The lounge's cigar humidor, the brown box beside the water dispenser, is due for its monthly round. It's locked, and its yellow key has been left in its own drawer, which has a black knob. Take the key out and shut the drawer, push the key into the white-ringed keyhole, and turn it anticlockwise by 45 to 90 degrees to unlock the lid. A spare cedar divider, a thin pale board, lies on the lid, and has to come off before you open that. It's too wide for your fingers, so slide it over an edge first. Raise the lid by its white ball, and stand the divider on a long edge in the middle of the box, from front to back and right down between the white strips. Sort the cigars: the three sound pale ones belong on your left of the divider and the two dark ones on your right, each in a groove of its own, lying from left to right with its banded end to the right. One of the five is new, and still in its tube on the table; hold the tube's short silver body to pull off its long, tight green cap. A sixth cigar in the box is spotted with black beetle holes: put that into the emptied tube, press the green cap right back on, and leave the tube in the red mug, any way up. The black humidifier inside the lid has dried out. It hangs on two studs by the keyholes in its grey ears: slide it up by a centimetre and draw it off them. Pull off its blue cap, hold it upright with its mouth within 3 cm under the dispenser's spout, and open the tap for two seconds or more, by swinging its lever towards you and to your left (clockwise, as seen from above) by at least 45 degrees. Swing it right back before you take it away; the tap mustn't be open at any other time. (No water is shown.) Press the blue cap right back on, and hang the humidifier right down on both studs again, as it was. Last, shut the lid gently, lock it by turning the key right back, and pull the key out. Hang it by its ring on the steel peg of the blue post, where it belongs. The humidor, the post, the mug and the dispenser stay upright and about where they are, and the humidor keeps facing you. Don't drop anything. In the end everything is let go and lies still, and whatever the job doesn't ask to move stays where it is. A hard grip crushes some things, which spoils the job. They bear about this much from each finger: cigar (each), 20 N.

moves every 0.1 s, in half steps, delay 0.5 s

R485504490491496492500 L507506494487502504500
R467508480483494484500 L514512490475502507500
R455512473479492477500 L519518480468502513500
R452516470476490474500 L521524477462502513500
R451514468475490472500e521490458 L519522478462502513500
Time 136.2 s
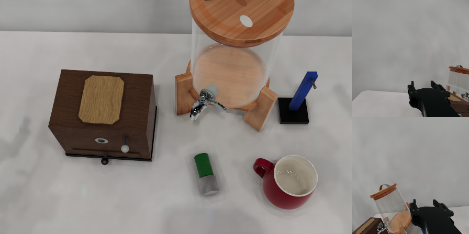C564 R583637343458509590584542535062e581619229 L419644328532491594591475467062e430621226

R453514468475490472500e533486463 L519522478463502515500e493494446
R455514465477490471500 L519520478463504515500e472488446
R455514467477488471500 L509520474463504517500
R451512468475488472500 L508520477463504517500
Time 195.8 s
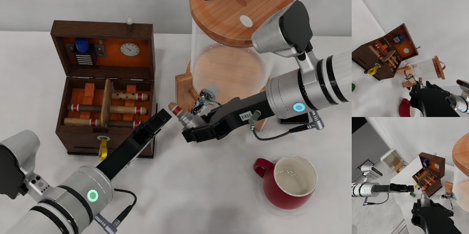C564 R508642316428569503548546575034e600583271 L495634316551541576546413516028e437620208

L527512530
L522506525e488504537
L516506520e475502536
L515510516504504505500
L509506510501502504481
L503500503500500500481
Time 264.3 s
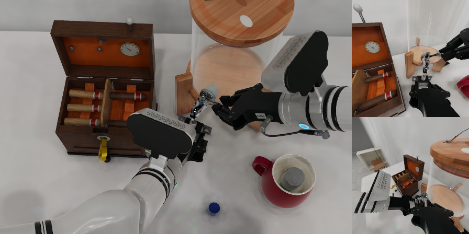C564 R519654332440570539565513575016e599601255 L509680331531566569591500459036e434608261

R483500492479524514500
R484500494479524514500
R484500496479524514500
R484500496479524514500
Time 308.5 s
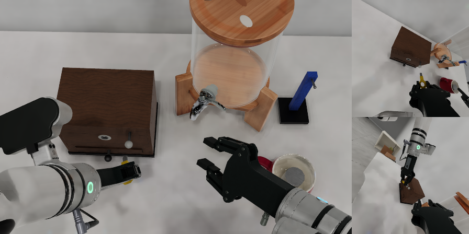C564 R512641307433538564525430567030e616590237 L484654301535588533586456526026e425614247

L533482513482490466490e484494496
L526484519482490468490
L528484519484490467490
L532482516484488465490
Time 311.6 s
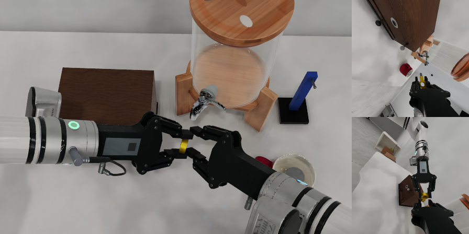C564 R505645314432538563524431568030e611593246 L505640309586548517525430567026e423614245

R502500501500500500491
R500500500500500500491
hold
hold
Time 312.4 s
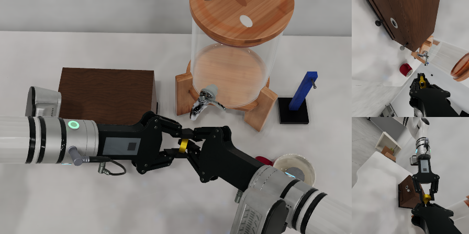C564 R504645315432538562523431568010e610594249 L505640309586548518525430567026e421613245

L500500500500500500514
L500500500500500500513
L500500500500500500511
hold
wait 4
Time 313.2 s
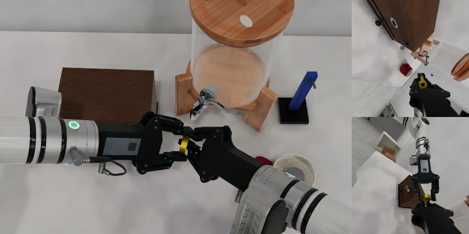C564 R504645315432538562524431568010e610594249 L505640309586548518525430567037e421613245

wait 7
L474486495
L447472488
L457480494
L460482491
L451472487
R518506505495510504491 L461482495
R536512510490520509491 L487496498
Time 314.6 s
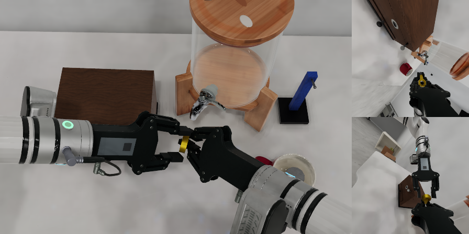C564 R504645315432538562523431568010e610594249 L500637308586548518525430567037e419612244

R551516517487530514491e500530435
R555518518485532515491
R559520518484534515491
R560520520485534515491
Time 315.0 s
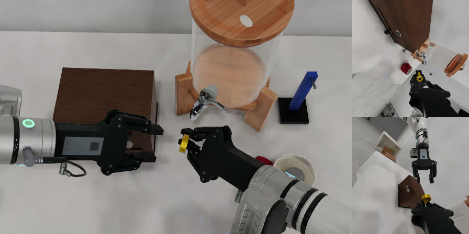C564 R506646315433538564527433569010e610596245 L492633307586548518525430567037e414610243

R557520517484532515491
R559520516484532515491
R559520518485532515491e485520454
R557520517485532515491e482520457
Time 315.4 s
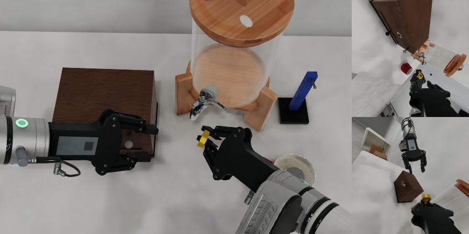C564 R515648318443539572546442567010e609599237 L492633306586548518525430567037e413610243

R558522514484534515491
R559520516484534515491
R557518517484532515491
R557518517484532515491
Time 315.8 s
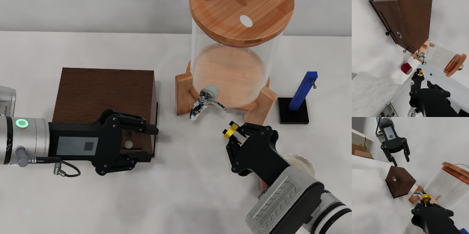C564 R527652322457542580567456559010e608602229 L492633306586548518525430567037e413610243

R556518515485532515491e486512487
R554518516486532517491e484514488
R556520515484532517491
R559520516484532515491
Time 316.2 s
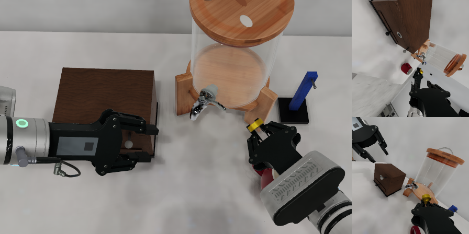C564 R539657326471548583583470546010e605605224 L492633306586548518525430567037e413610243

R557518517485532515491
R554518516485532515491e486512510
R550518515485530513491
R544514514487526512491
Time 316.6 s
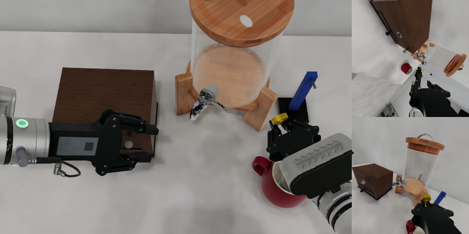C564 R550660329484554582594484529010e603607224 L492633306586548518525430567037e413610243

R533510513492520509491
R520508517495510506491
R507506519497504503491
R506502521e492506515
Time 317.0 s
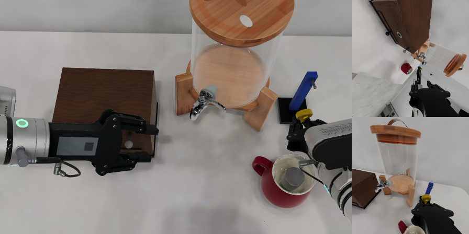C564 R560664332495562579599496510010e602608227 L492633306586548518525430567037e413610243

R505502517500504500491e490506509
R502504516
R502504516
R504504513
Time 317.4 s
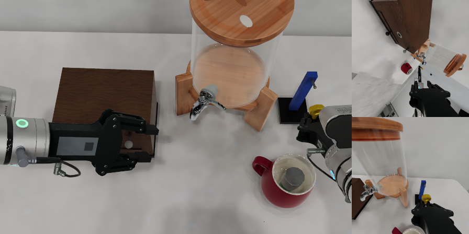C564 R564665335498564577600499503010e601608230 L492633306586548518525430567037e413610243

R503502512499502502491
R502500506
R503500503
R504502501
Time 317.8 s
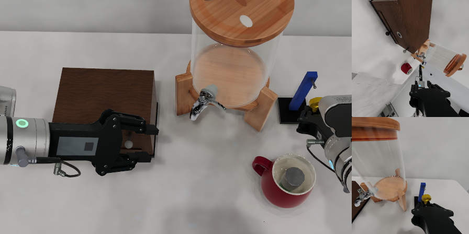C564 R564666338499564577600499502010e600609233 L492633306586548518525430567037e413610243

R504500501
hold
hold
hold
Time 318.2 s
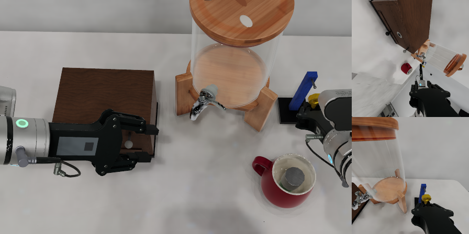C564 R564666339499564577600500502010e600609234 L492633306586548518525430567037e413610243

hold
R502500514500506500491
R501500525498510499491
R495498520
R495498518
R499502517
R498500513
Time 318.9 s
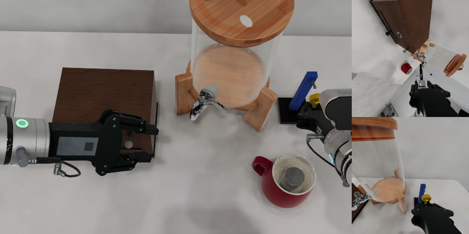C564 R565666341502565576600500498010e600609236 L492633306586548518525430567037e413610243

R497502511
R497502511
R497502511
R497506511
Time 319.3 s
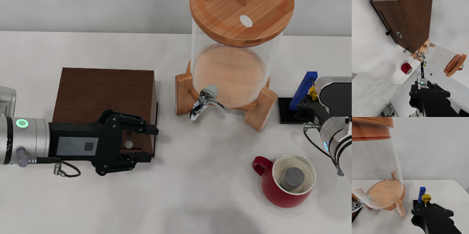C564 R565666344503565576600499496010e598609240 L492633306586548518525430567037e413610243

R496510509
R496508507
R497506503
Re493508496
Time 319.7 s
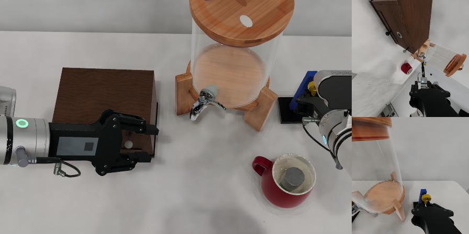C564 R565666347503565576600499496010e597609242 L492633306586548518525430567037e413610243

hold
R499502496
hold
hold
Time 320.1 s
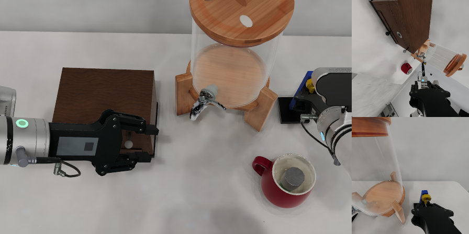C564 R565667348503565576600499497010e597609243 L492633306586548518525430567037e413610243

hold
R499502498500502500517
R500502500500502500517
R500502500500500500514
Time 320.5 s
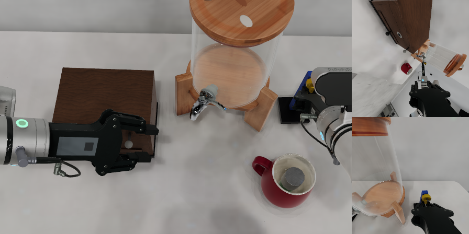C564 R565667348503565576600500497010e596610242 L492633306586548518525430567037e413610243

hold
hold
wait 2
R500488485
R500474471
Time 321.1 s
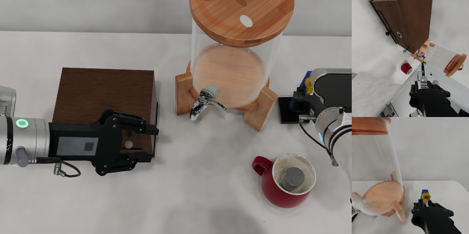C564 R564667348503565576600500496026e595610242 L492633306586548518525430567037e413610243

R499464459
R500460450
R498460451
R499462454
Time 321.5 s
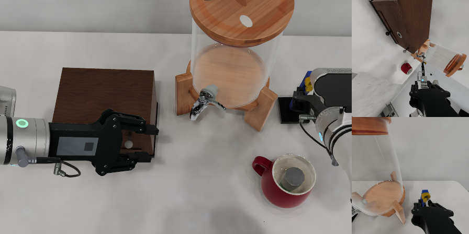C564 R565667347503565576600500496026e596610241 L492633306586548518525430567037e413610243

R501478473
R501494489e496504487
Re493506491
hold
